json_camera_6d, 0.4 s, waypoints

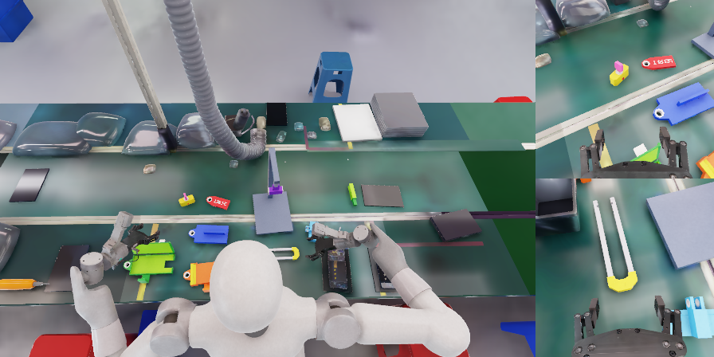R 177 291 1194, -71 31 64, 14 -82 55, 70. L -464 201 1103, 30 -31 90, 93 32 -20, 70. Camera 1244, 2 -55 -84
{"right": {"position": [0.177, 0.291, 1.194], "rotation": [-0.692, -0.478, -0.540, 0.140, -0.823, 0.550], "gripper": 0.070}, "left": {"position": [-0.464, 0.201, 1.103], "rotation": [0.224, -0.896, -0.383, 0.927, 0.317, -0.200], "gripper": 0.070}}

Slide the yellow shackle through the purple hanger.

{"right": {"position": [0.153, 0.311, 1.226], "rotation": [-0.706, -0.373, -0.602, -0.034, -0.832, 0.554], "gripper": 0.070}, "left": {"position": [-0.464, 0.201, 1.103], "rotation": [0.224, -0.896, -0.383, 0.927, 0.317, -0.200], "gripper": 0.070}}
